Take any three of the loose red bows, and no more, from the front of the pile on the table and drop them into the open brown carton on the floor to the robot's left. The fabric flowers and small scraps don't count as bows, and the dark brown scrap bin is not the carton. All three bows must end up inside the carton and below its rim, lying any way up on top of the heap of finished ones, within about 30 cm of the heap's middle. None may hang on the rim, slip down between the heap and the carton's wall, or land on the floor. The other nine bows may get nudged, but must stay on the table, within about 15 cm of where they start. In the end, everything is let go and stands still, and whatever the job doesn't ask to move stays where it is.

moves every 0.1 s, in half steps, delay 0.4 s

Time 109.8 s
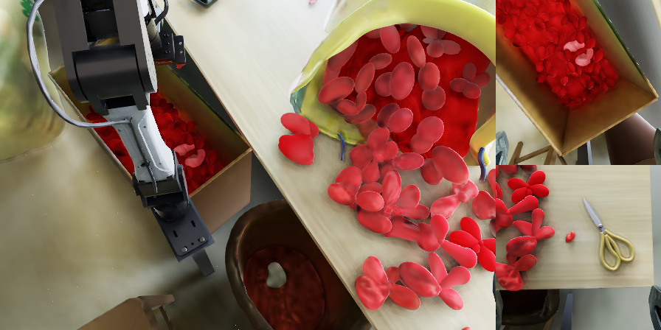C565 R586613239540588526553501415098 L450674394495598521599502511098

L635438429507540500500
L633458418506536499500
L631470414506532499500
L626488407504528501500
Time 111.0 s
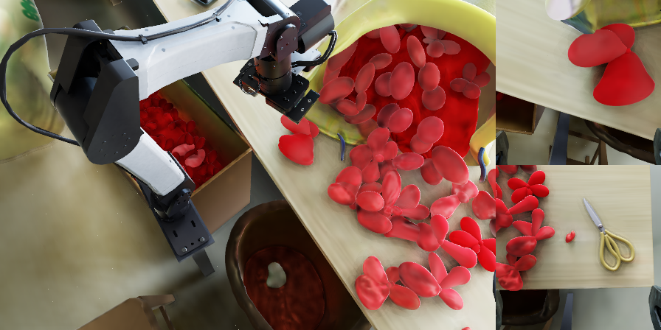C565 R586613239540588526553501415098 L518656352510599513578500438098

L495514494505496504500
L492510497505496504500
L494508498505496504500
L494508498
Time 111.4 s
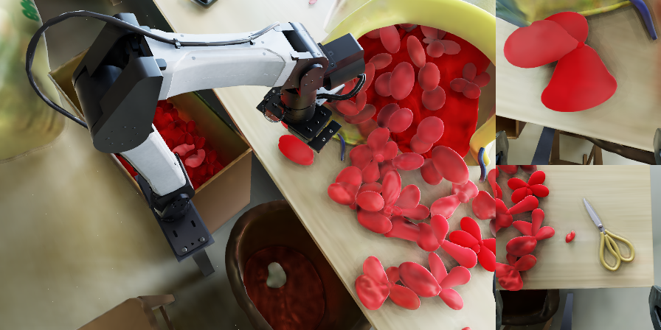C565 R586613239540588526553501415098 L526663343510599510576499434098

L495508496
L494506498
L496504499
hold
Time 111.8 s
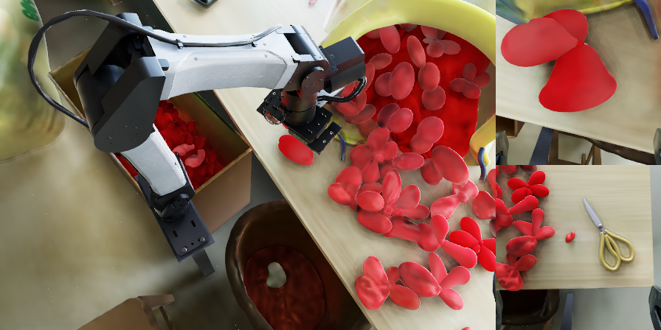C565 R586613239540588526553501415098 L526664343509599511576500435098

hold
hold
hold
L502508501
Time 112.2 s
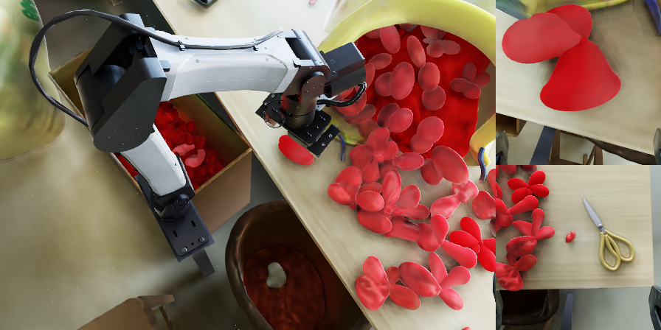C565 R586613239540588526553501415098 L525665343508599512577502436098

L503520502
L505542504500496500500
L505562504499492502500
L502576504496490505500
L499582504496490505500
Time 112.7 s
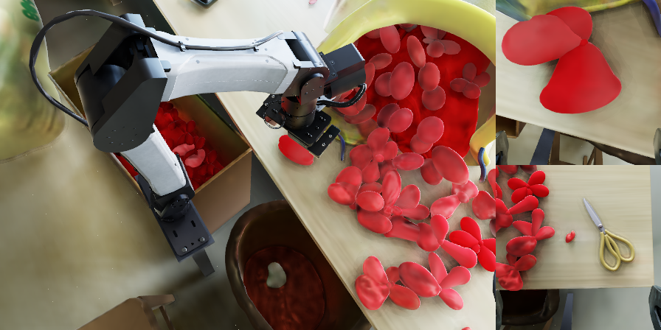C565 R586613239540588526553501415098 L525665343508599513577502436098

L499570504496492505500
L495562504498494506500
L496544505498496506500
L494532505
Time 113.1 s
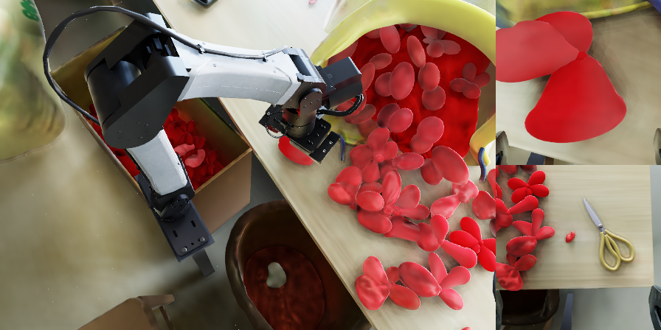C565 R586613239540588526553501415098 L527673344510598514579501438098

L495518504
L495510504
L495508504
L495508504
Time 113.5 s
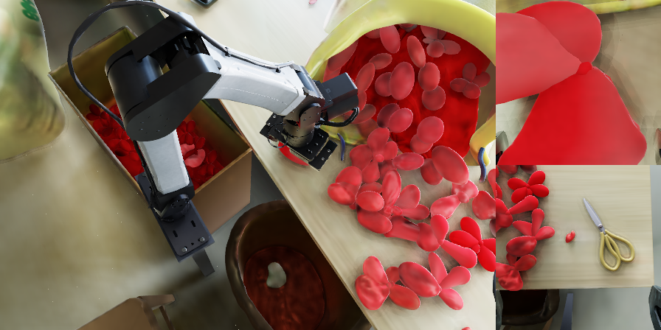C565 R586613239540588526553501415098 L528684344509599514580501441098

L495508504
L495508504
L496506502
L499504502
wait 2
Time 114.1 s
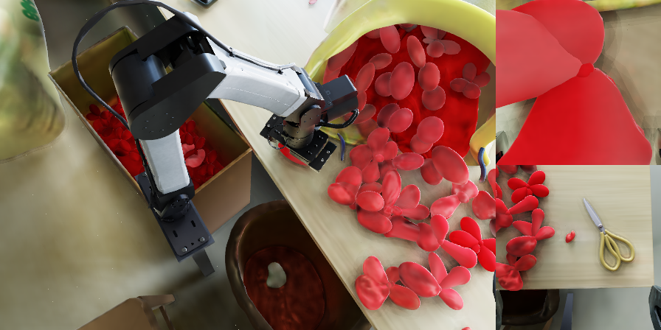C565 R586613239540588526553501415098 L528685344508599514581502441098

hold
hold
L500498503501500498495
L500498503501500498495
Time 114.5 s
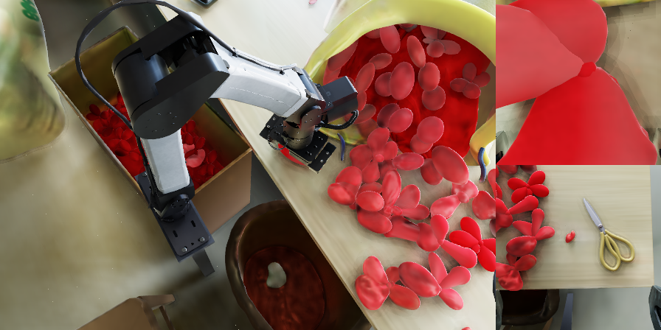C565 R586613239540588526553501415098 L528686344507599513580502441098

L499498502500500500490
L497500500500500500490
L498500499500500500490
L498500499500500500490
L500488500500500500490
L500476500500500500490
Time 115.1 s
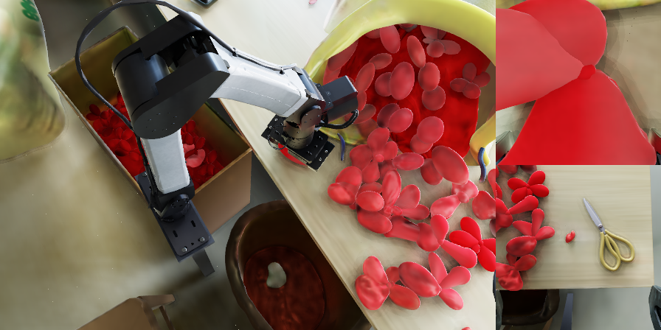C565 R586613239540588526553501415098 L528686344507599513581502441087

L502446501500500497490
L509416504502500494495
L523386510504500488495
L530372510507502485495
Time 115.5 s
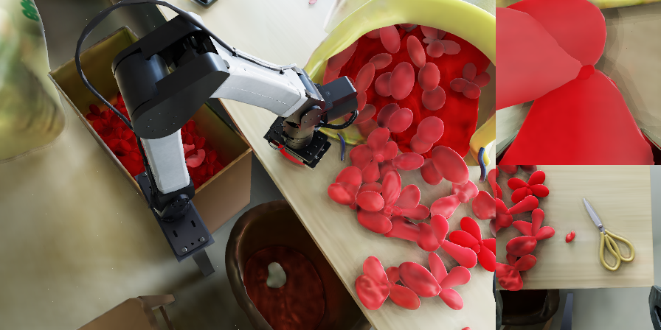C565 R586613239540588526553501415098 L528686344507599513581502441076

L519376505507502485505
L508382499505502486500
L505406496505502486500
L508428496505502486500
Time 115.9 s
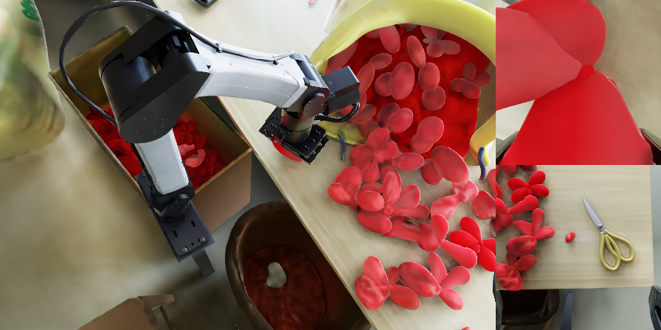C565 R586613239540588526553501415098 L524676343502599511581505441075

L510452497504502488500
L511464498503502490500
L514470501503500490500
L514470501503502492500
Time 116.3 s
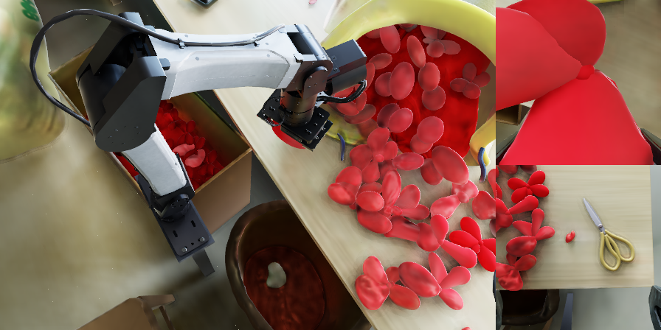C565 R586613239540588526553501415098 L523662343503599512581504441075

L514470501503502492500
L516472502503502490500
L512478501503500492500
L506486499
L506492499
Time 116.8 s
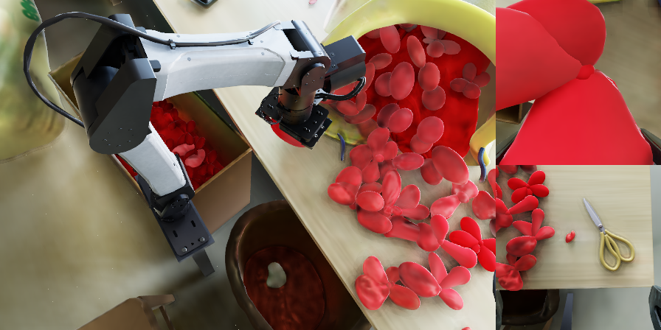C565 R586613239540588526553501415098 L522660342504599512581504441075

hold
hold
hold
hold
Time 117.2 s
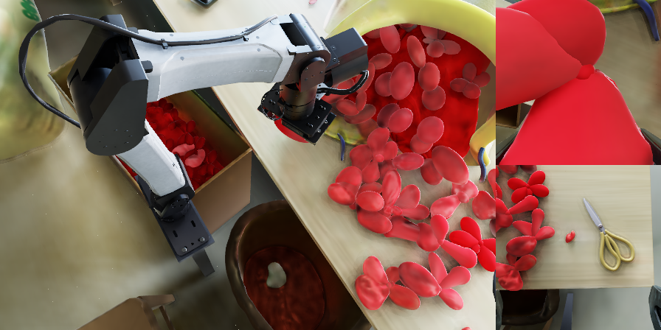C565 R586613239540588526553501415098 L524657343507599513581502441075

L495486506
L491472516500496500500
L469442544502490497500
L448420571504484498500
L418420594506478495500
L401432603508478496500
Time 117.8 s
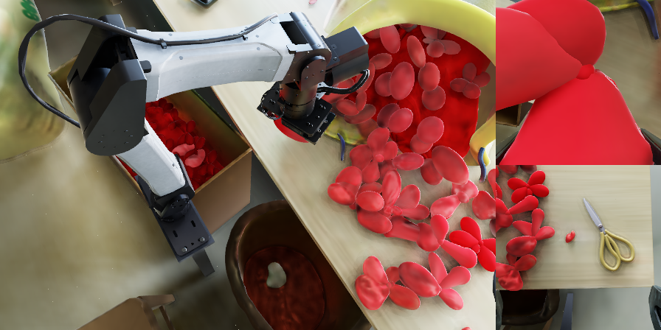C565 R586613239540588526553501415098 L523656343506599513581502441075

L380464602506478499500
L374484600506480499500
L369508596506480499500
L368524593506480499500
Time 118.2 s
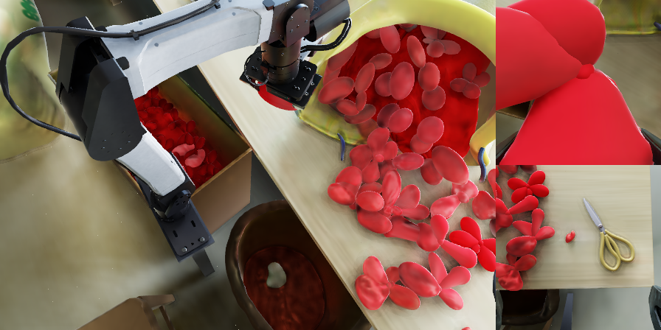C565 R586613239540588526553501415098 L513643355506599516589502454075

L368546583503478500500
L369570573497478500500
L372594569494476501500
L376608567491474498500
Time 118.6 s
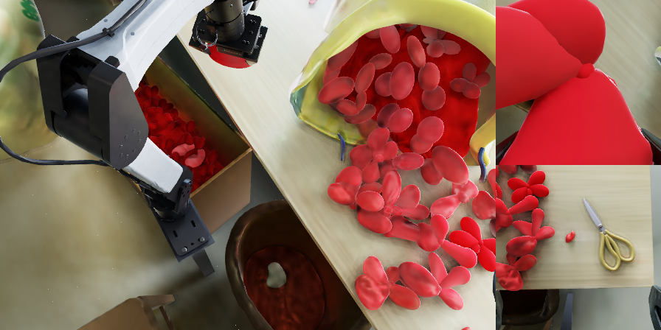C565 R586613239540588526553501415098 L490639373502597523597504475075

L381622557490474497500
L385628555491472496500
L391640547492472494500
L396648544492472494500
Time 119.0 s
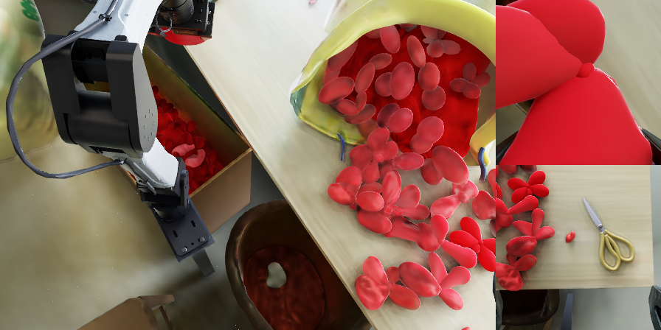C565 R586613239540588526553501415098 L467645390497595531600505496075

L405658533490472493500
L413664529490472493500
L421674521490474490500
L427680517490474490500
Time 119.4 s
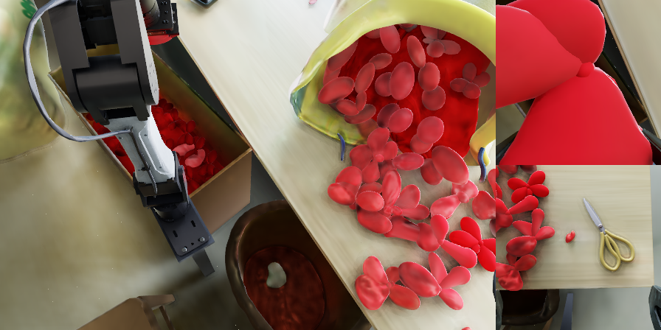C565 R586613239540588526553501415098 L448659403491594533599505514075

L437686510490480490500
L445684513492486491500
L453678515495492494500
L462674516496496495500
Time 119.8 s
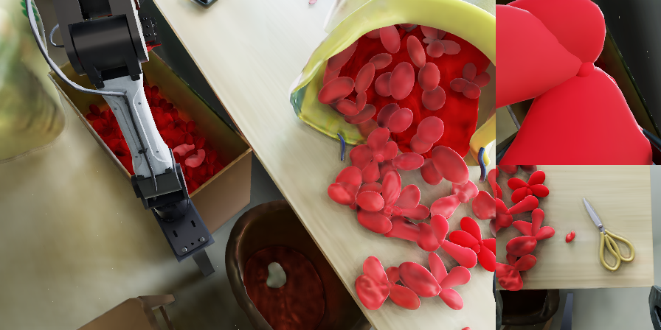C565 R586613239540588526553501415098 L430684414485593534595504531074

L476660505495500494500
L487646497495502494500
L493608492496502495500
L496578489496502495500
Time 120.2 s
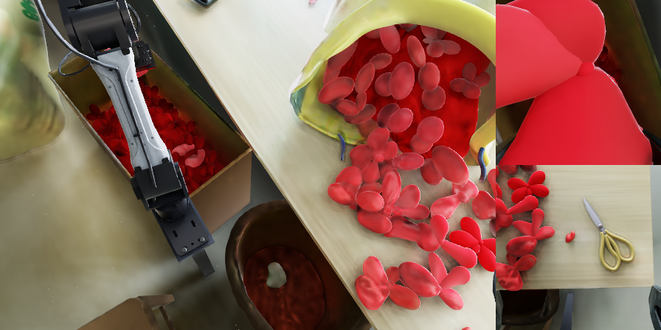C565 R586613239540588526553501415098 L420713419484594531592503539074

L497548488496502495500
L497532490
L498528486
L499528482
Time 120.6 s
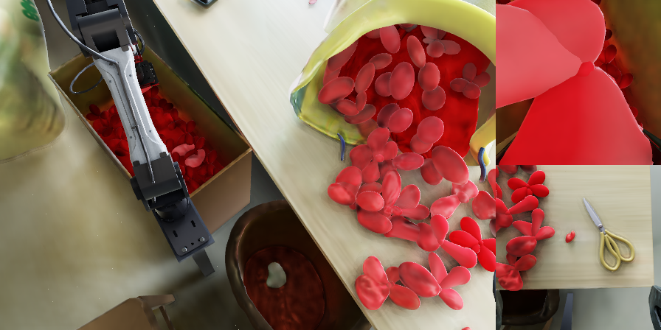C565 R586613239540588526553501415098 L418733421484594529592503540074

L500530480496502495500
L500530480496502495500
L502528481
L503518487
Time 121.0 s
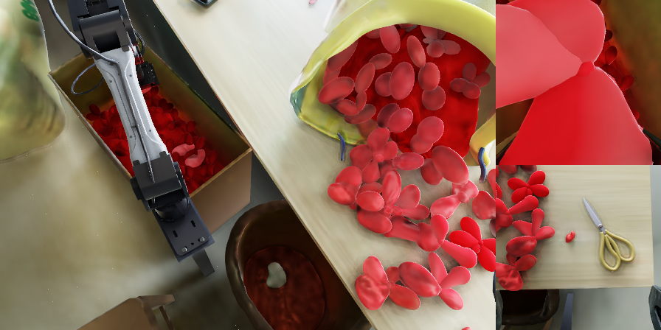C565 R586613239540588526553501415098 L418734422484594530592503540074

L502506494
hold
hold
hold
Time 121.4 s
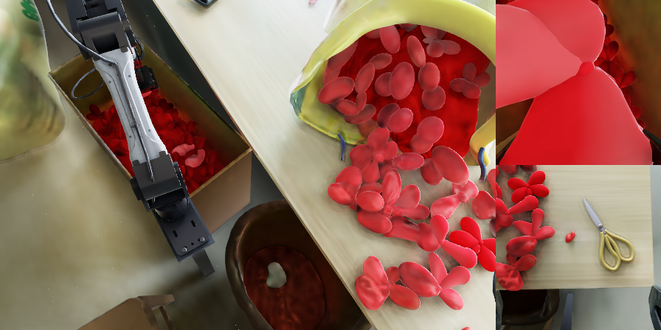C565 R586613239540588526553501415098 L418737420486595528592502539074

L501502496
L501502496
L501502496
L501502496
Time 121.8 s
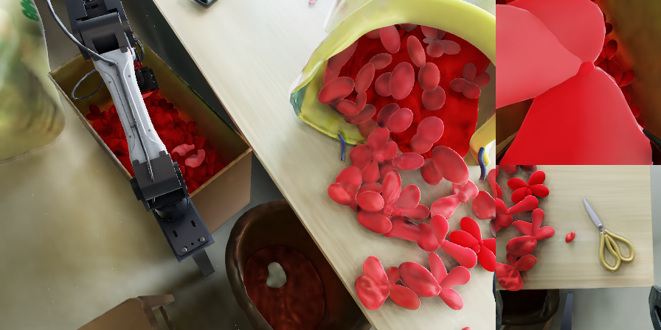C565 R586613239540588526553501415098 L418737420487595529592501539074

L501502496
L501502496
L501502496
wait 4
L500500500500500500525
L500500500500500500525
L500500500500500500513
hold
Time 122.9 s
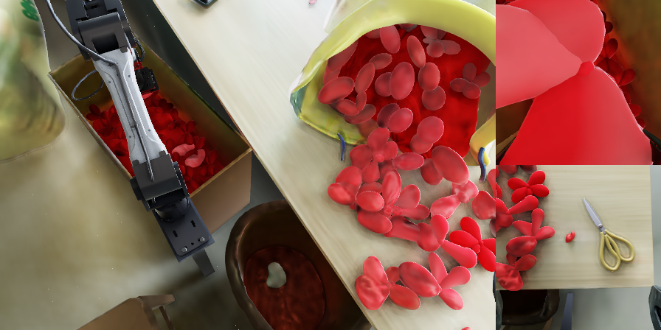C565 R586613239540588526553501415098 L418738420487595528592501539074

hold
hold
L501482498
L501464498
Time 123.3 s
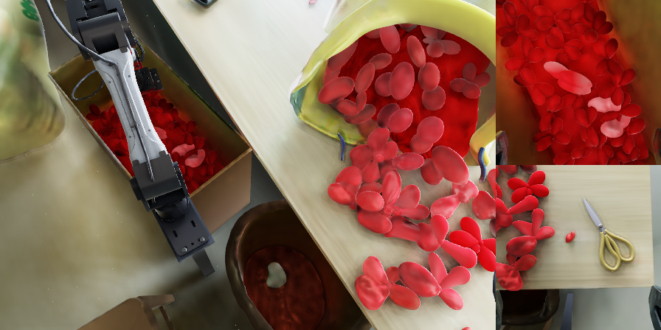C565 R586613239540588526553501415098 L418738420487595528592501539098

L505414496
L505358506506500502500
L509304522514500505500
L515284529517500508500
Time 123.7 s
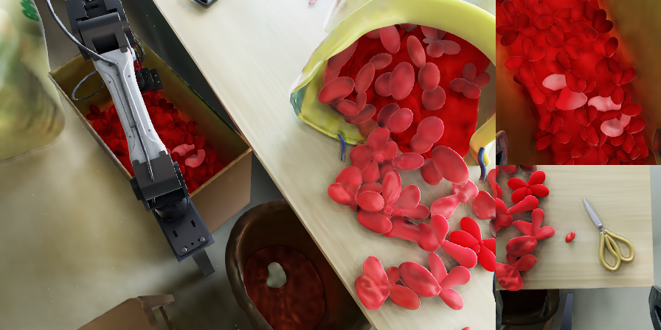C565 R586613239540588526553501415098 L418738418487595527592501539098

L537292514515500507500
L559310502511502506500
L580324488509510504500
L586330483509514504500
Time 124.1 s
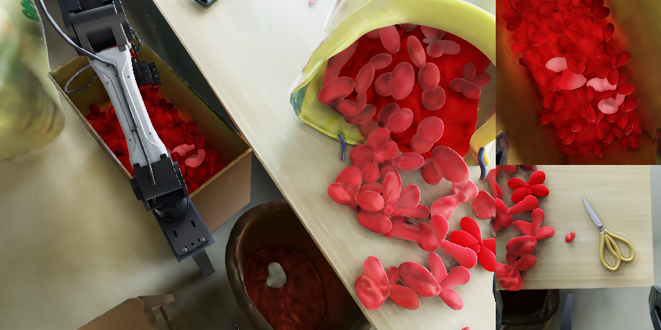C565 R586613239540588526553501415098 L420721414489597523592501539098

L595338472509520504500
L603346468512524504500
L614362456510528503500
L621374447510530503500
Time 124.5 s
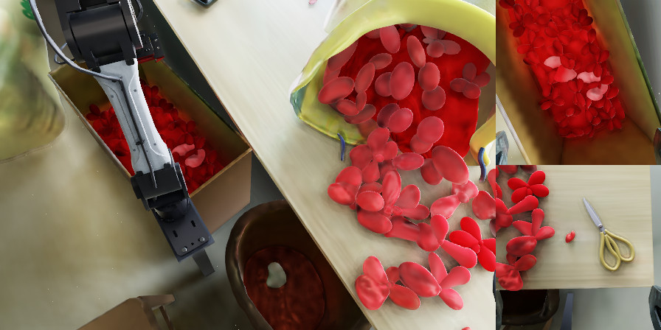C565 R586613239540588526553501415098 L430692411490596526594501535098

L627390436509530502500
L630400428509532502500
L632414417509532502500
L631426411509532502500
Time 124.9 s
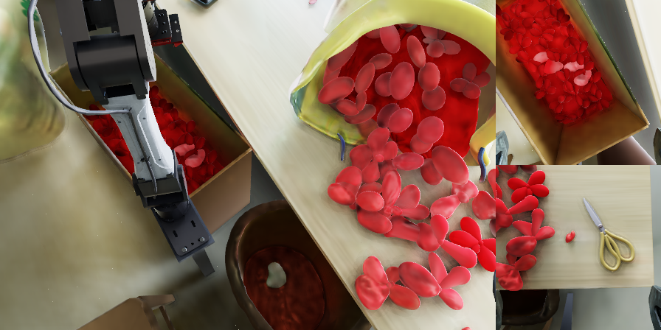C565 R586613239540588526553501415098 L448670404494596528598500520098

L630442403507530500500
L626452397507530500500
L622466389506528499500
L617474386507528500500
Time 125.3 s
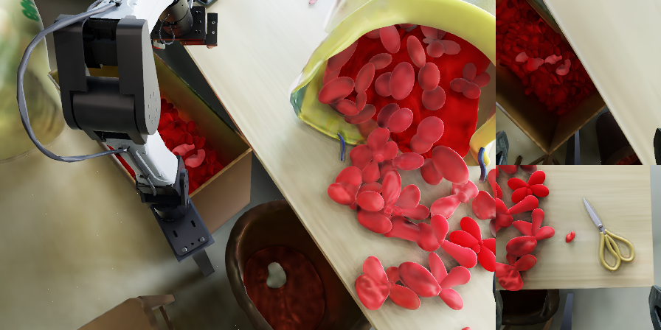C565 R586613239540588526553501415098 L471655391501595531600500498098

L611486384506524499500
L607494380506522499500
L601504378506520499500
L596508377507518498500
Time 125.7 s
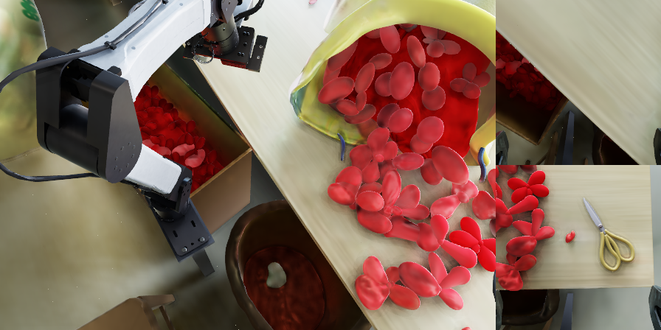C565 R586613239540588526553501415098 L495649374508595531596500473098

L591520378507516498500
L592530379506514499500
L588542381506512499500
L585546382507512498500
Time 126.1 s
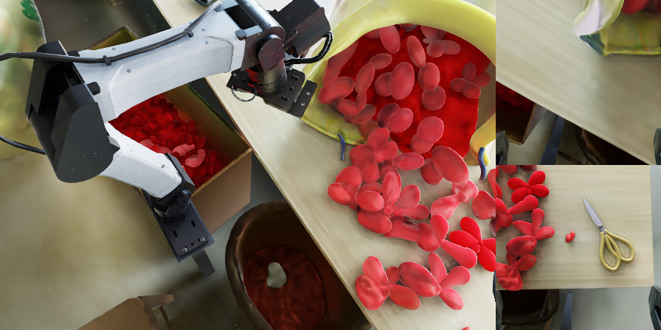C565 R586613239540588526553501415098 L516649352515595528587500452098

L575542399506508495500
L563540415506504495500
L547524448506498495500
L537512468506498492500
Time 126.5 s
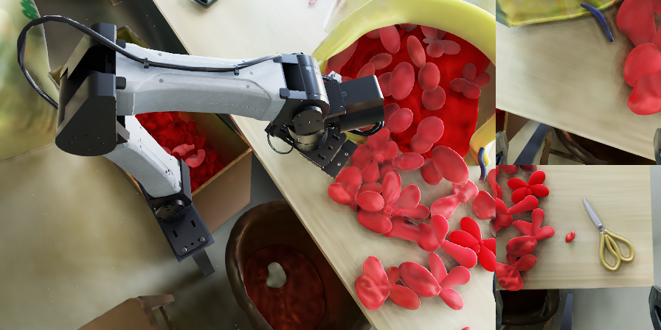C565 R586613239540588526553501415098 L533656329519595526578502437098

L530492487506496489500
L522482494504498491500
L517480498505498494500
L517480498503498492500
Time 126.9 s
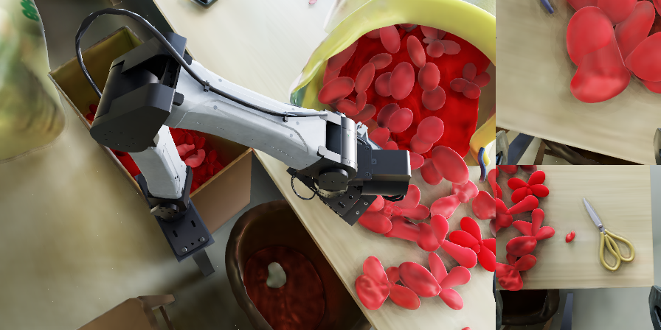C565 R586613239540588526553501415098 L541666315518595525574504432098

L517480498504498491500
L517478498504498491500
L514480498503500492500
L510486500
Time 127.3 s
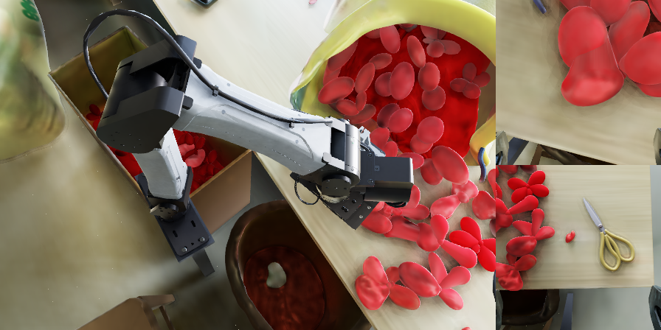C565 R586613239540588526553501415098 L542667314519595526574504433098

L503492500
L501494498
L501496498
L501496498
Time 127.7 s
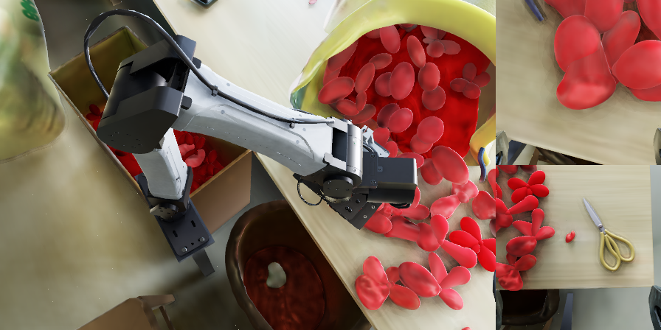C565 R586613239540588526553501415098 L544666314521594527575503434098

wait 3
L503508502500498500495
L506518502500498500495
L511540506500496500490
L512566511500494503490
L501590518502492511490
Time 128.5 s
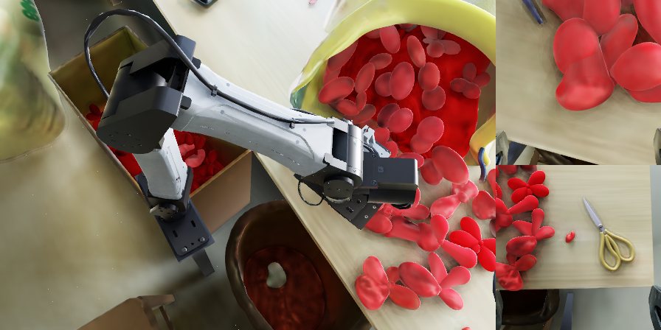C565 R586613239540588526553501415098 L544665314522594528575503433097

L488606526502492517490
L484598528502494517491
L481586528502494514500
L477568523502496514500
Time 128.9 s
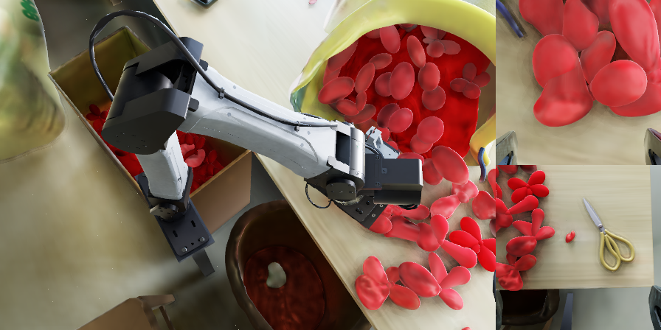C565 R586613239540588526553501415098 L550667313528592527575496434084

L474560521502498514500
L470552520502498517500
L465550519501500518500
L464550518501500518500
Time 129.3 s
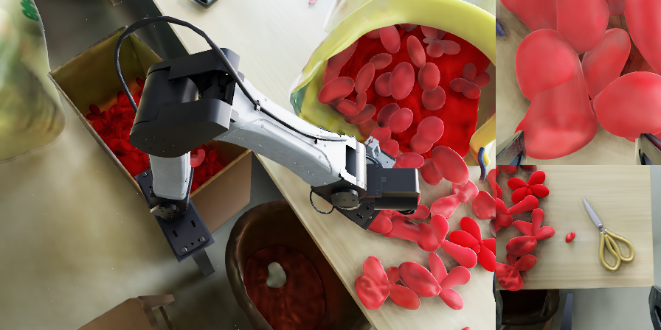C565 R586613239540588526553501415098 L553677315527592528577496436073

L466544515502500517500
L469540511501500516500
L470538513502500514500
L477530510502500511500
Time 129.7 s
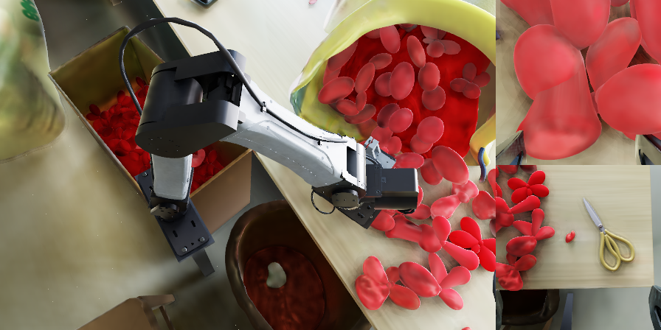C565 R586613239540588526553501415098 L553679316528592528577496437073

L488516506501502506500
L497504500
hold
hold
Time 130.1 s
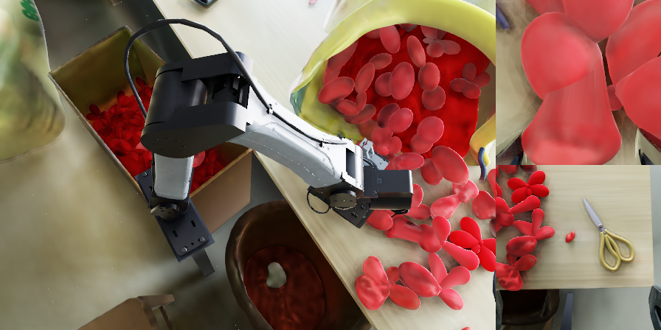C565 R586613239540588526553501415098 L550683317522593529578501437073

hold
L498500499499500502495
L498500499499500502495
L500500500500500500490
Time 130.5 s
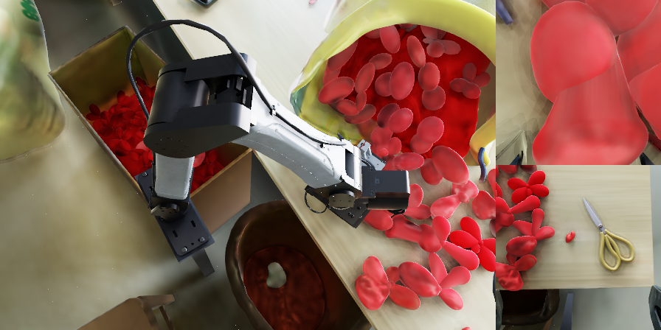C565 R586613239540588526553501415098 L549684318521593529577502436073

L500500500500500500490
L498500499500500500490
L500500500500500500490
L488496496500500500490
L477492490500500500490
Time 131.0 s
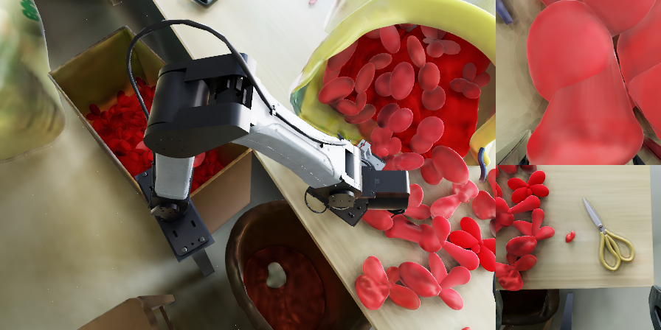C565 R586613239540588526553501415098 L549684318521593529577502436063

L464458488498498499490
L456422489500498497495
L465386496499498492495
L480370507498498486495
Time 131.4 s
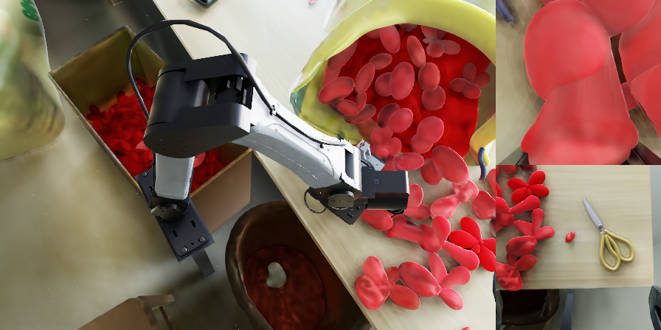C565 R586613239540588526553501415098 L549684318521593529577503436050

L488366529498498483505
L494364544497500480500
L484382563498502483500
L478398571498504486500
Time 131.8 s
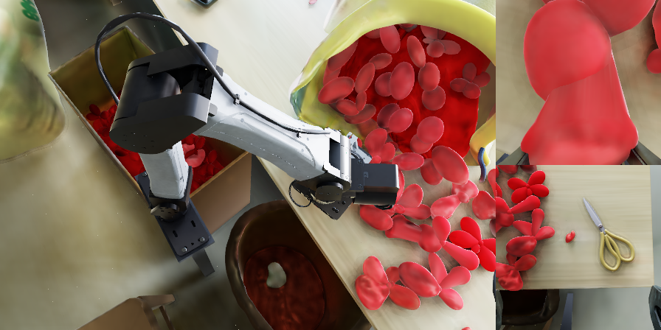C565 R586613239540588526553501415098 L538675318514595530577509436050

L482426557500506487500
L490446540501510488500
L501462516500510490500
L505470506500508493500
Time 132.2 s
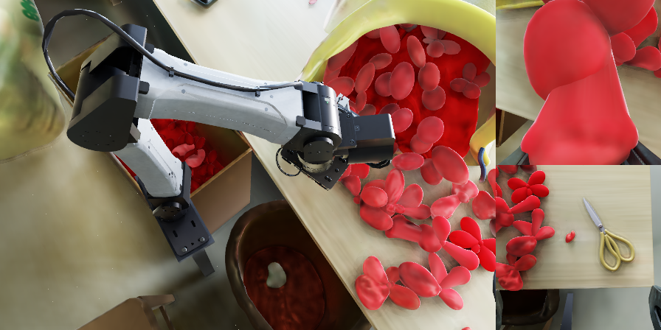C565 R586613239540588526553501415098 L533660325515594529579506439050

L508472499500506493500
L508472499500504490500
L511472498500502490500
L511472498500502490500
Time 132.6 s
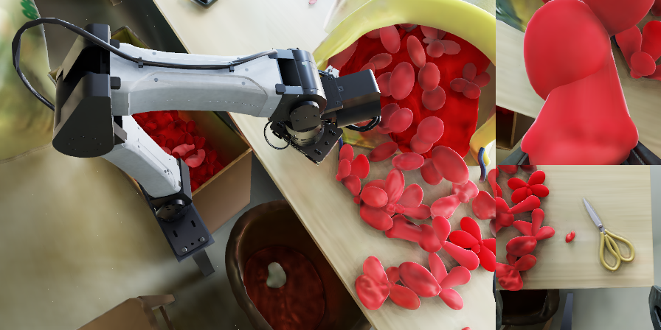C565 R586613239540588526553501415098 L529654334517594529578505438050

L510474500500500490500
L507482500500500493500
L503490500
hold
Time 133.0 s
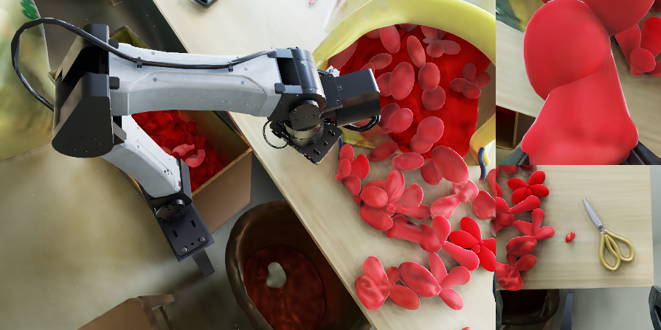C565 R586613239540588526553501415098 L529653334518594528577505437049

hold
hold
L490492513500498500500
L481482525500496500500
